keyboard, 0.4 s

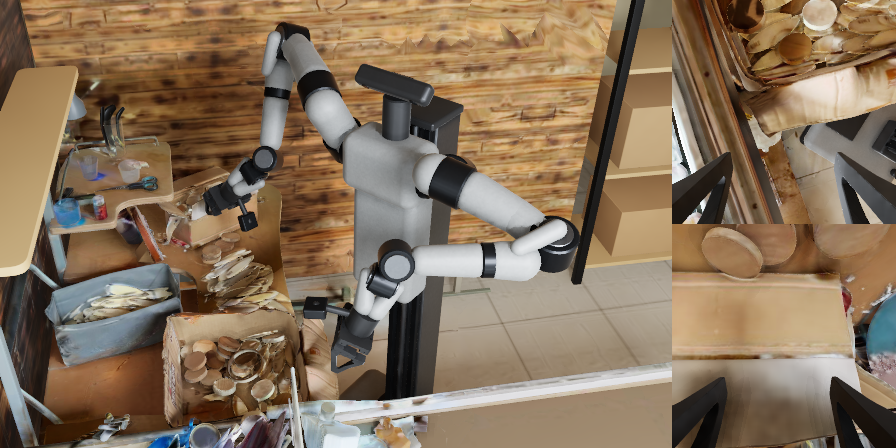R -311 1134 1737, -46 77 44, -72 -3 -69, 64. L 6 1065 1105, -40 92 7, 14 -1 99, 64. Base. Camera 1267, 0 56 83, 100 0 0

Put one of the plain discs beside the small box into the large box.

R> d26 f40 w10 k13 q2 l6 z2
